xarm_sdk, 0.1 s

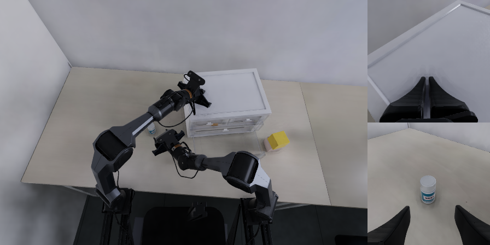R 277 135 94, 66 57 -49, 66 -75 1, 62. L 435 -35 243, 63 -49 -60, -61 -79 0, 3. Camera -91 24 969, 45 1 -89, 6 -100 2
right.set_servo_cartesian([277.1, 135.3, 94.3, 178.2, -60.7, 42.8])
right.set_gripper_position(532)
left.set_servo_cartesian([434.7, -34.6, 242.6, -179.7, -53.3, -38.1])
left.set_gripper_position(28)

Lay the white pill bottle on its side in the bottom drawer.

right.set_servo_cartesian([304.6, 167.0, 70.5, 179.2, -62.0, 44.0])
right.set_gripper_position(542)
left.set_servo_cartesian([428.9, -28.0, 214.1, -180.0, -48.6, -37.8])
left.set_gripper_position(26)
